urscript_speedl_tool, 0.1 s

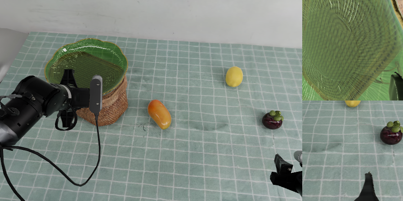R 334 545 199, 7 57 82, 100 -1 -8, 56. L -203 538 375, 0 83 55, -3 55 -83, 6. Camera 739, 0 82 57, 100 0 0

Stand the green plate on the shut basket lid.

speedl(in_tool([0.000, 0.000, 0.000, 0.00, 0.00, 0.00]), a=5) # right
rq_move(109) # right
speedl(in_tool([0.001, 0.010, 0.012, 0.00, 0.00, 0.00]), a=5) # left
rq_move(255) # left
